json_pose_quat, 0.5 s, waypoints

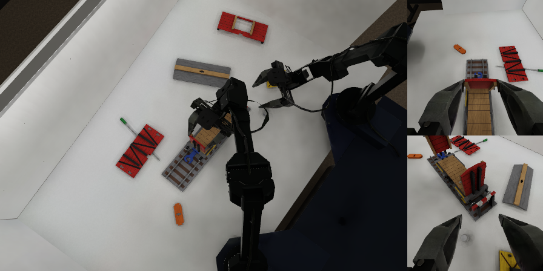R 263 -171 108, 49 58 -65, 76 -65 -1, 69. L 326 74 166, 5 76 -65, 100 -6 1, 61. Camera 177 251 1280, 13 -17 -98, -80 -60 0
{"right": {"position": [0.263, -0.171, 0.108], "rotation": [0.180, -0.825, -0.377, -0.381], "gripper": 0.069}, "left": {"position": [0.326, 0.074, 0.166], "rotation": [0.285, -0.660, -0.624, -0.306], "gripper": 0.061}}

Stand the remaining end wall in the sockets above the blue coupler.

{"left": {"position": [0.325, 0.074, 0.155], "rotation": [0.284, -0.661, -0.624, -0.305], "gripper": 0.020}}
